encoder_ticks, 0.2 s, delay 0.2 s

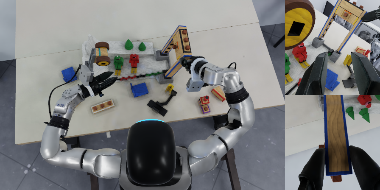R joints -66 -66 17 1 -39 -60 62, 354 -137 208, 63 30 -72, -11 95 30, 31. L joints -30 83 -18 -4 -94 21 -40, 311 131 189, 50 -86 -11, -76 -50 41, 30. Camera -32 36 1013, 31 -1 -95, -4 -100 0
1292,1297,2236,2064,1610,1368,2752,31,1701,2998,1843,2004,980,2291,1593,30

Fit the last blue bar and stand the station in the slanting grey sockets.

1298,1299,2235,2061,1605,1365,2747,17,1701,2998,1843,2004,980,2291,1593,30
